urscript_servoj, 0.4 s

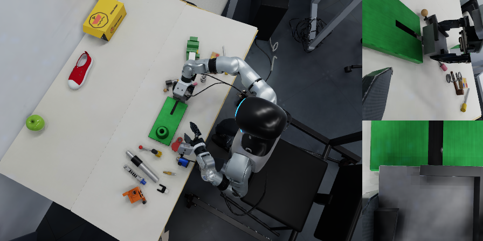R joints -88 -42 97 40 49 0 58, 345 -79 32, -2 51 -86, 100 8 2, 64. L joints 11 14 12 -48 -100 51 34, 227 68 110, 77 -56 -31, -3 -51 86, 80. Camera 156 274 1159, 11 -21 -97, -88 -47 0
servoj([-1.5418, -0.7312, 1.6993, 0.7049, 0.8503, 0.0022, 1.0073]) # right
rq_move(52) # right
servoj([0.1858, 0.2400, 0.2077, -0.8368, -1.7404, 0.8855, 0.5962]) # left
rq_move(0) # left

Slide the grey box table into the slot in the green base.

servoj([-1.5568, -0.7055, 1.7045, 0.6969, 0.8551, 0.0596, 1.0059]) # right
rq_move(180) # right
